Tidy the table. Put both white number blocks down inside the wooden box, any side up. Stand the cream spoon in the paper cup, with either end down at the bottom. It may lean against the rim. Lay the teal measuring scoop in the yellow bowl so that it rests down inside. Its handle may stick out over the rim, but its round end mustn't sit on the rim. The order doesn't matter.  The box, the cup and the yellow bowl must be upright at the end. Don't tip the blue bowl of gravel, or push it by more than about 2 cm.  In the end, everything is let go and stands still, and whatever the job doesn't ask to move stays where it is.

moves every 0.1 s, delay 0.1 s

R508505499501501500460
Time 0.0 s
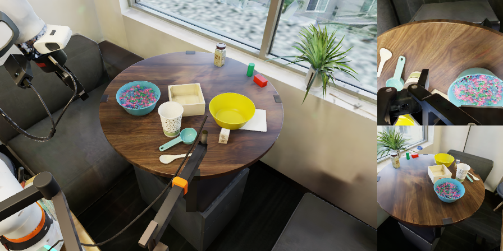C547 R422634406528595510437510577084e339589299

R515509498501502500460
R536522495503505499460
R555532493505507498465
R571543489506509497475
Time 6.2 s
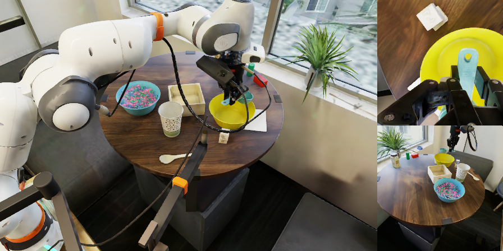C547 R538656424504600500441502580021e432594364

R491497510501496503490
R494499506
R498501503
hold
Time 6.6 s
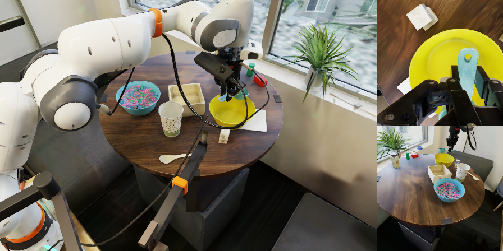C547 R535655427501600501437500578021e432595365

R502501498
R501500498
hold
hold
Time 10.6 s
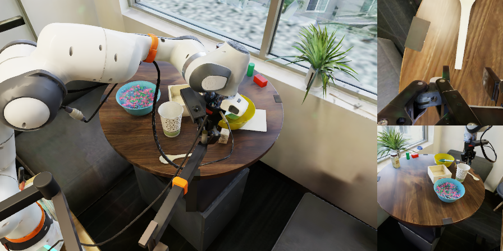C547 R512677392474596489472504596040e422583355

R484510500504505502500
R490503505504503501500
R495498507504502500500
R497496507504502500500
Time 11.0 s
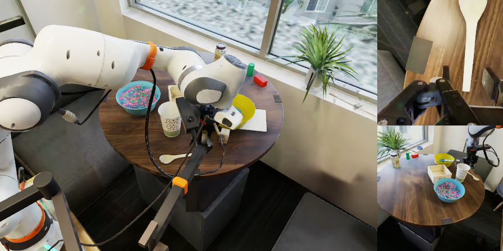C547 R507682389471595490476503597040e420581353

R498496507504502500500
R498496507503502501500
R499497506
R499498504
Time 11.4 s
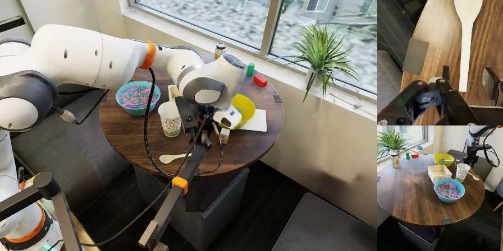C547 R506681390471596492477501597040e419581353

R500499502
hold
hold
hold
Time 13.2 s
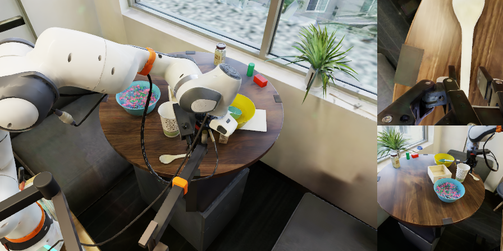C547 R504688390471595494479500598022e419581353

R501494500500499500482
R501485500500499500491
R501461501500501498491
R500439502501502496491
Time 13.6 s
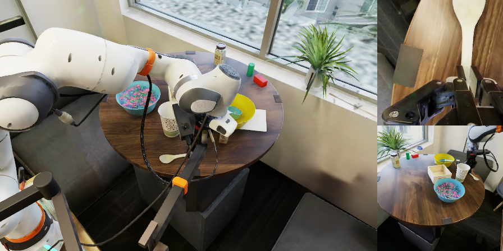C547 R504688391471596494478500598009e418580352

R496420504501506492491
R492410506501510489491
R487413508501514484491
R484420509500517480491
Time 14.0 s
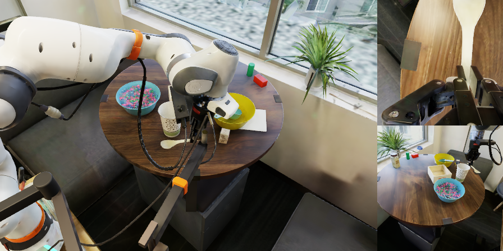C547 R506668394480598499485498599009e411576348

R481434510498520475491
R480445511497522471491
R479456512496524469491
R479462512495525468491
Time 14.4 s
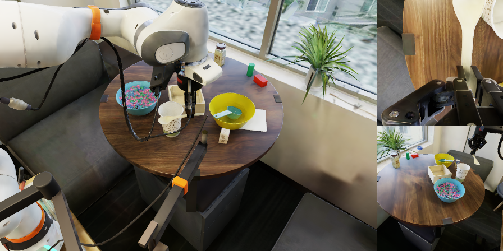C547 R504646399506600501507499600009e395570342

R480467512493526467491
R482470512491527466491
R484473513488527466491
R486475514487527466491
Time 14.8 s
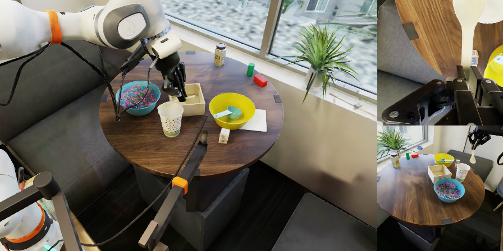C547 R498636406537592486533501594009e382569338

R489478513484528468491
R491478511482529469491
R496482512481527472491
R502486515482525476491
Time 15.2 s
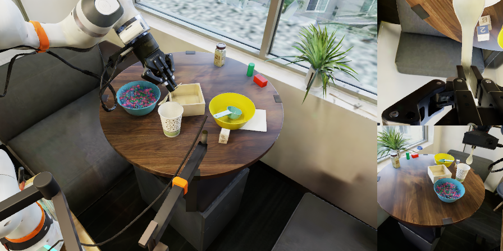C547 R491631410557572459558501582009e381569342

R507494514487519483491
R510500513491514489491
R510498508495509493491
R509493504496506496491
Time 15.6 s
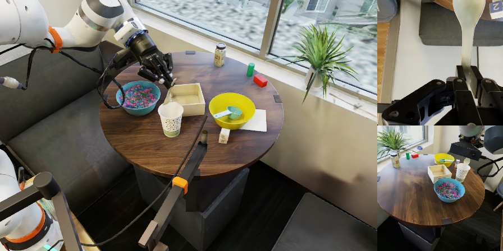C547 R490632414559556441571500571009e390571352

R506488502497504497491
R503486501497502497491
R502487501498502497491
R502488501497502497491
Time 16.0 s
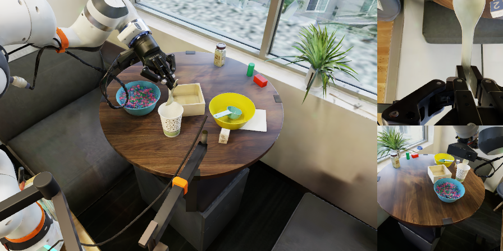C547 R491632414558555439573500569009e393572354

R502491501
R503496501
R503499501
R503501500
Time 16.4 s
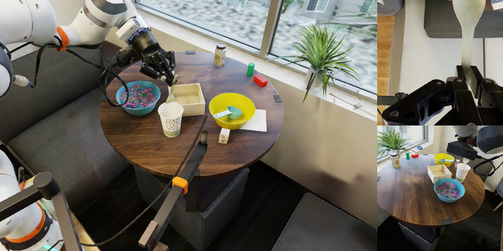C547 R491630414558552437573500568009e394572355

hold
hold
hold
R499499499
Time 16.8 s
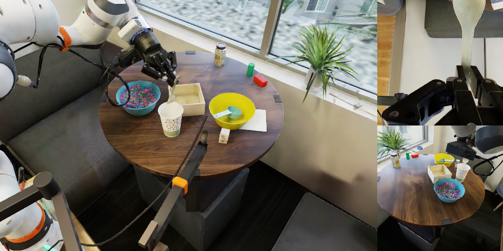C547 R492630415558552437574500567009e395573355

hold
R499499499
R499499499
R499499498
R499499498
R499504499
R498509499
R497524500
R497539501
R497552502
R498560504
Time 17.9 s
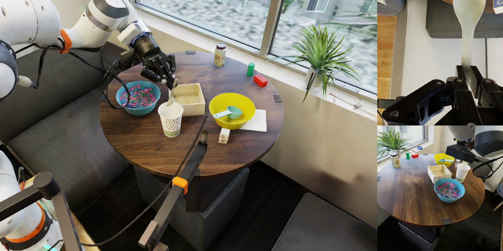C547 R491635414557551436574500567009e395573356

R500559504
R501557504
R501548504
R501541503
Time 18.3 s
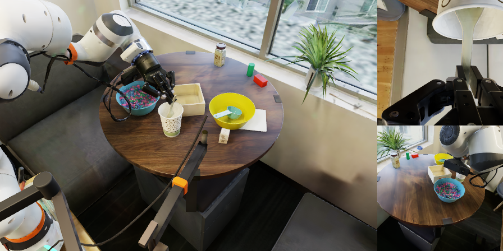C547 R490651415557551435575501566009e399575359

R501530503502498500491
R502521503502498500491
R502513503502498500491
R502509502502498500491
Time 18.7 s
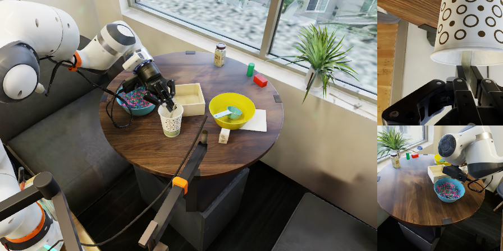C547 R490658415557551435575501566009e402576361

R501508502502498500519
R501508502502498500519
R501508502502498500519
R501508502501498500510
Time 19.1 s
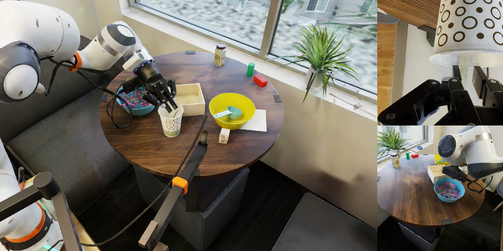C547 R490659416557552436575500566022e402576361

R501498500
R501488500
R504467499502494502500
R507449499504490504500
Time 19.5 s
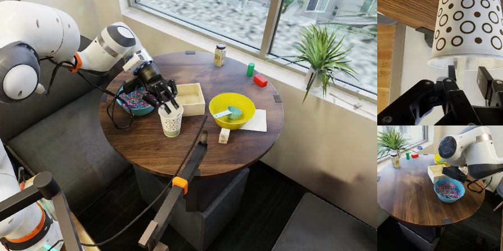C547 R490659416558552437574500567028e401576360

R515445496506480508527
R519450491508472512527
R521469485508465516524
R520483481507462518515
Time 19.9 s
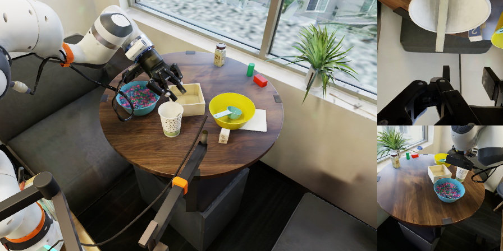C547 R497645419566560454558498581045e393572352

R519497480505460519505
R518505483504460519500
R519510487502459520500
R519512490500461519500
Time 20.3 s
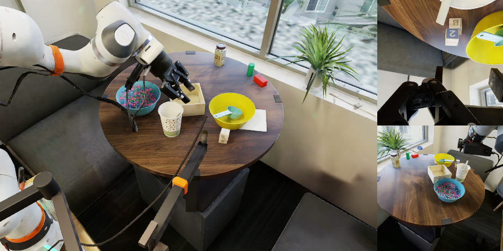C547 R506644414565575486521499598055e383569340

R514509495500470513500
R514510499498471513500
R508509504498478510500
R512512505498475512500
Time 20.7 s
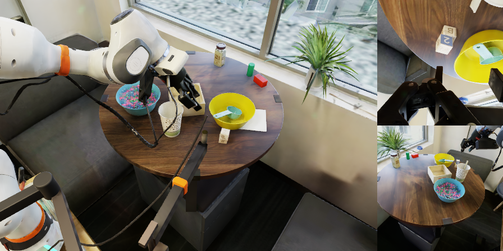C547 R511647410554584505491500600055e384569337

R513508507498479509500
R521510506497473511500
R526513505495468513500
R530518503492462516500
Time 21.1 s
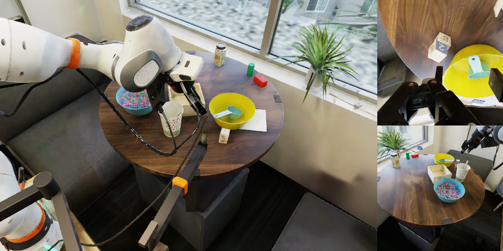C547 R514650409543589514468500595055e389569338

R534520503489460517500
R536522506488459516500
R536524508487458515500
R537527508486458514500
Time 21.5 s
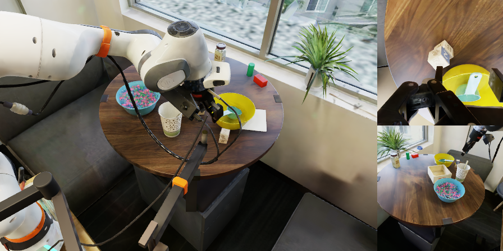C547 R521657405522596516435502576055e401572344

R537528507486459513500
R535528506487464511500
R532527506489468510500
R524522506492476507500
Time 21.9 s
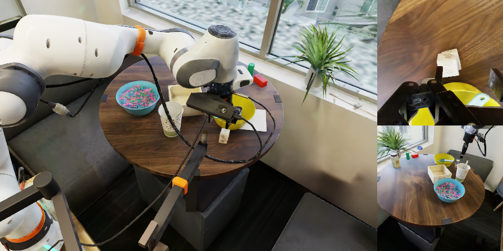C547 R529666404506600506411503546055e416579354

R518517505494483505500
R512508504496489504500
R506501503498493503500
R504496503500496503500
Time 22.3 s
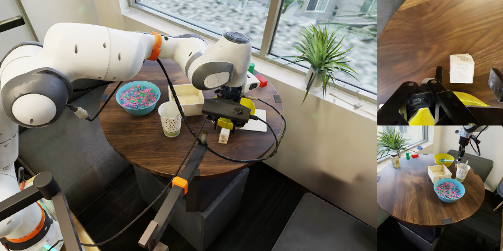C547 R534673405502600500405502531055e423585359

R502495502500497502500
R501496502500497502500
R500497502500497502500
R501498502500498502500
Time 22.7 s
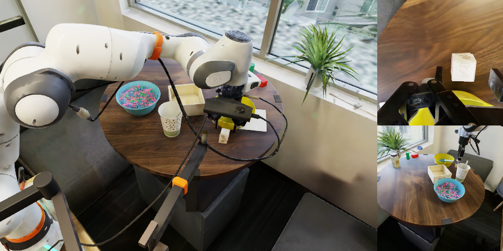C547 R535672405502600500405502530055e424586359

R502499501
R502501501
hold
hold
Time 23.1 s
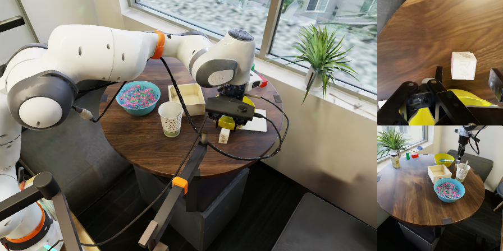C547 R535672405500600500404500528055e426587359

hold
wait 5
R499505500
R499512500
R499519500
